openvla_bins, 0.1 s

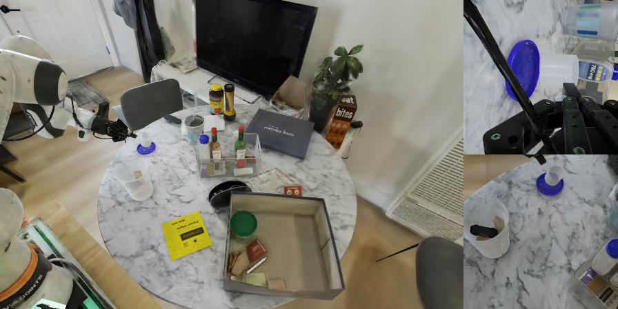R -440 -82 1012, 91 32 27, 41 -64 -65, 1. Camera 736, 1 -71 -70

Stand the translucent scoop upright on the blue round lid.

128 128 128 128 128 128 0
